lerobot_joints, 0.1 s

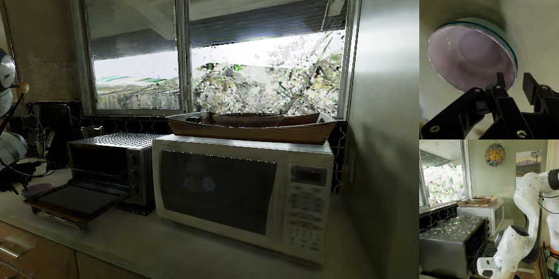R joints 16 18 39 -126 -59 163 28, 350 543 60, 34 34 -88, -92 30 -24, 28. Camera 33 -579 428, 85 48 -19, 49 -87 -2
{"j1.pos": 16.4, "j2.pos": 17.6, "j3.pos": 38.6, "j4.pos": -126.2, "j5.pos": -58.7, "j6.pos": 162.8, "j7.pos": 27.9, "grip.pos": 32}

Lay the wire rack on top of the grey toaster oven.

{"j1.pos": 16.0, "j2.pos": 17.0, "j3.pos": 39.1, "j4.pos": -126.6, "j5.pos": -57.8, "j6.pos": 162.5, "j7.pos": 27.3, "grip.pos": 32}
